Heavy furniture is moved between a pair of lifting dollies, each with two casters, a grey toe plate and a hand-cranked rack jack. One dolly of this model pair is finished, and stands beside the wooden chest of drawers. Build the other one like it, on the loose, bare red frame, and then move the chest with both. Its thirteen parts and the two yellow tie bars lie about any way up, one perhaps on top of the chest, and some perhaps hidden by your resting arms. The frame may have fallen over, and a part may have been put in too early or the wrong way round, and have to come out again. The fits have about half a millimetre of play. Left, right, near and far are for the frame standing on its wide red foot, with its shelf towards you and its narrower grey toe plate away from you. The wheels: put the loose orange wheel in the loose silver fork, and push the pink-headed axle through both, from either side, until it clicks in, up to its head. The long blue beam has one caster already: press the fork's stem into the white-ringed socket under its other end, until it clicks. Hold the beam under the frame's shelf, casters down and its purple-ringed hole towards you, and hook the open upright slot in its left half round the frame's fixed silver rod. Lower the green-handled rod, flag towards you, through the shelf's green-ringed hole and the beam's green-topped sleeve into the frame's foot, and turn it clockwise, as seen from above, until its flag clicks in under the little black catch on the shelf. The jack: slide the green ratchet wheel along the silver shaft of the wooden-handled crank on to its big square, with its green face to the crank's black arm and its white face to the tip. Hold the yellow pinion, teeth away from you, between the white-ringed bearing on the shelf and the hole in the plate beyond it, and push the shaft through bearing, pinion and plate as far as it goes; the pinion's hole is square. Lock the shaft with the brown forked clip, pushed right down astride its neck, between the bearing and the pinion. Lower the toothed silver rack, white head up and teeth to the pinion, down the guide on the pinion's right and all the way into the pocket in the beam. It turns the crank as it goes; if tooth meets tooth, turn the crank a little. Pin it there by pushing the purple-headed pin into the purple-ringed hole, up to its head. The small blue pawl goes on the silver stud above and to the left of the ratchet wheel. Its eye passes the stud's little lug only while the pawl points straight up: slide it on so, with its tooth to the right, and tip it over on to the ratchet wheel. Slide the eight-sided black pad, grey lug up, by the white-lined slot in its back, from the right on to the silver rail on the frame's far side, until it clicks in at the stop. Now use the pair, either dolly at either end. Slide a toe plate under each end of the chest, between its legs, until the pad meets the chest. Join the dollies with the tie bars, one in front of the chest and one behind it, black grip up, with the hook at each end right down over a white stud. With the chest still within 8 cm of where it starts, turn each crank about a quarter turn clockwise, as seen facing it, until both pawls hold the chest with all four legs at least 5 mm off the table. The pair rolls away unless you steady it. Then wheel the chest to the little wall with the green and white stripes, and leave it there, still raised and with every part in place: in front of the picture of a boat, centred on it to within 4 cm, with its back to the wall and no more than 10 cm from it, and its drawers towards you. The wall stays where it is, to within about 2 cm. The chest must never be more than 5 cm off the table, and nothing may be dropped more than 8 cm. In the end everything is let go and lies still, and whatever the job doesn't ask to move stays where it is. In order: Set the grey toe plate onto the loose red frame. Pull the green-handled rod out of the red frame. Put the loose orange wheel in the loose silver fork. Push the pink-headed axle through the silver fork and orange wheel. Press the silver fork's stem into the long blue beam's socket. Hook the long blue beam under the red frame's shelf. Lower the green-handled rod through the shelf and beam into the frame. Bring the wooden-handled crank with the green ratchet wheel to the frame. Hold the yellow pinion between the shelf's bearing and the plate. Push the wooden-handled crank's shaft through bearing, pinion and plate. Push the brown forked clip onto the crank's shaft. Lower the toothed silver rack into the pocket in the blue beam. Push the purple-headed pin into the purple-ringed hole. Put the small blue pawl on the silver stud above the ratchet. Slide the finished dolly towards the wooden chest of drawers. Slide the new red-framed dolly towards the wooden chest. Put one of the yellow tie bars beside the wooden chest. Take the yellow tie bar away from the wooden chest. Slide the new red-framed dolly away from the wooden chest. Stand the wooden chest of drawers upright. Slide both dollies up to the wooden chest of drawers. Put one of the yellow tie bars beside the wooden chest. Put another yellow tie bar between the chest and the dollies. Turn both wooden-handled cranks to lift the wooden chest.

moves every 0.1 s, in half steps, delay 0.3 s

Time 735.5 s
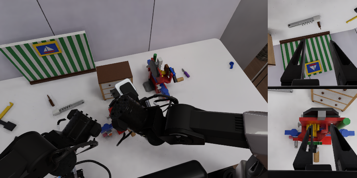C558 R493625310458565563583501555026 L445633290460579546410475464036

L468526551496492493500
L455530562498488493500
L471522541497492497500
L474526540497492495500
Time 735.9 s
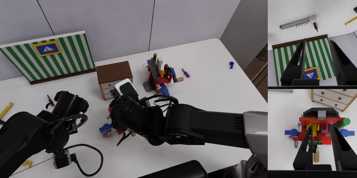C558 R493625310458565563583501555026 L438636299459581541411476461036

L471534548500492492500
L460540559501488490500
L474530540500492494500
L474532538502492492500
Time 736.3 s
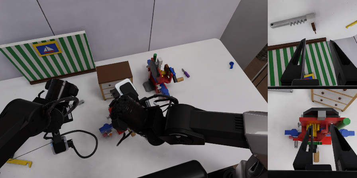C558 R493625310458565563583501555026 L432641308460583538413479456036

L470540543503490488500
L461544549503488488500
L473538536502492494500
L479532529502494494500
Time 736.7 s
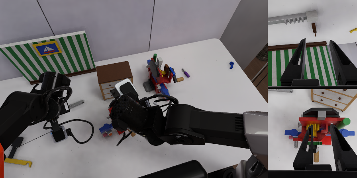C558 R493625310458565563583501555026 L427646316463585538415485450036

L480528525502494492500
L478526525504494493500
L483522522504494495500
L489520517502496494500
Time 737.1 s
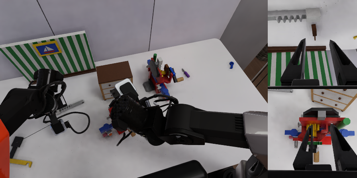C558 R493625310458565563583501555026 L422653321466586537417490446036

L490518514
L490512514503496497500
L490510512
L490512512503496497500
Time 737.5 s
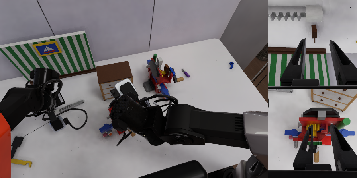C558 R493625310458565563583501555026 L420656325467587537418493443036

L490514512
L493510508
L496506505
L499500504
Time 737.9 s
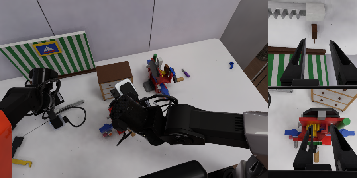C558 R493625310458565563583501555026 L418658327468587538419495442036

hold
hold
hold
hold
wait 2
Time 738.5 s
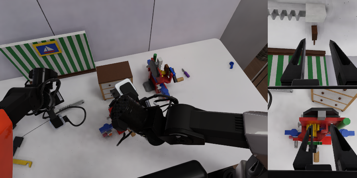C558 R493625310458565563583501555026 L418659327468587538419495442036

L498512506501498496492
L497524510503498497492
L496528507502498499495
L498528501499498498500
L498518499
L498514501
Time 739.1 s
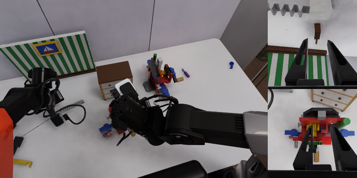C558 R493625310458565563583501555026 L417661330469586541419499441028

L497514503
L495516503
L495518503
L496516501
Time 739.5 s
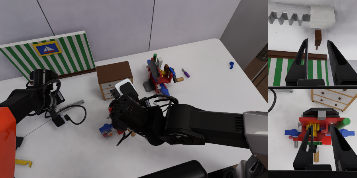C558 R493625310458565563583501555026 L417663330469586540420499440028

L499512498
L499506496
L501504496498502501472
L501502496499502502472
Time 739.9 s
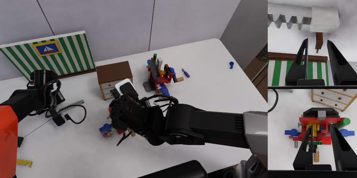C558 R493625310458565563583501555026 L416665331469586540420500440028

L501502496500500500484
L501504496498500499491
L501502498498500499491
L501502498498500499491
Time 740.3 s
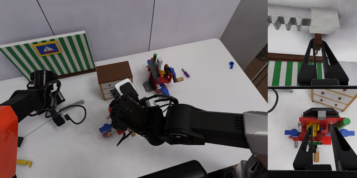C558 R493625310458565563583501555026 L416665331469586541420500440009

L501504498
hold
hold
hold
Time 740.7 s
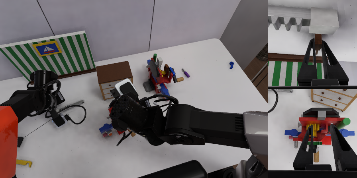C558 R493625310458565563583501555026 L416666331469586540420499440009

R520498489 L500478500
R540496478501500498500 L500456500502498499491
R560490468 L507454498509492492491
R568484462 L513460498513486483491
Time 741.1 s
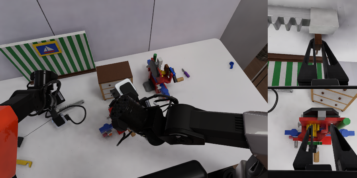C558 R494626309458565563584500555026 L416666330470587538420498440009

R565484463 L516466494512486481491
R564484460 L518470495512486481491
R566484459 L521472494514486481491
R562486458 L521472494514486481491
